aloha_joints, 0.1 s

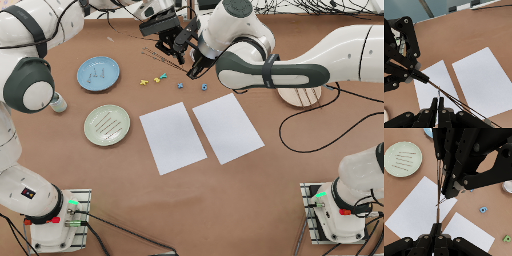R joints 1 1 55 -115 -1 136 0, 365 3 346, 18 29 -94, 83 -56 -2, 3. L joints -26 22 -11 -82 -29 92 151, 417 44 356, -50 -31 -81, -2 94 -34, 6. Camera -238 22 1154, 44 -1 -90, -3 -100 -1
[-0.460, 0.390, -0.195, -1.436, -0.503, 1.614, 2.631, 0.07, 0.012, 0.012, 0.955, -2.015, -0.014, 2.369, 0.002, 0.04]

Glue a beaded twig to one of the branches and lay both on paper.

[-0.458, 0.388, -0.197, -1.434, -0.504, 1.608, 2.628, 0.01, -0.014, -0.004, 0.919, -2.035, 0.293, 2.362, -0.146, 0.00]
